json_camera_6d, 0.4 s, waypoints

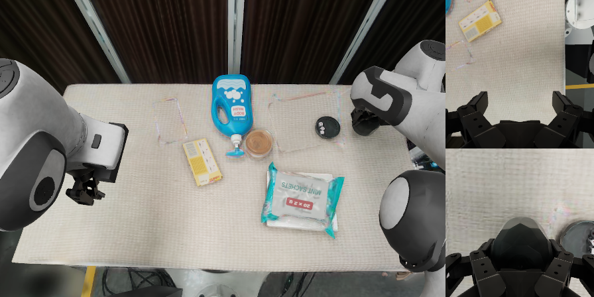R 456 -84 930, 0 38 92, -100 6 -2, 68. L -238 49 598, 0 35 94, -13 93 -35, 85. Camera 897, 0 -38 -93
{"right": {"position": [0.456, -0.084, 0.930], "rotation": [0.067, 0.921, -0.383, -0.998, 0.063, -0.022], "gripper": 0.068}, "left": {"position": [-0.238, 0.049, 0.598], "rotation": [0.991, 0.122, -0.047, -0.131, 0.927, -0.351], "gripper": 0.085}}

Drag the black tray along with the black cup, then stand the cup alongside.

{"right": {"position": [0.469, -0.079, 0.955], "rotation": [0.070, 0.924, -0.377, -0.998, 0.065, -0.027], "gripper": 0.027}, "left": {"position": [-0.238, 0.049, 0.598], "rotation": [0.991, 0.122, -0.047, -0.131, 0.927, -0.351], "gripper": 0.085}}
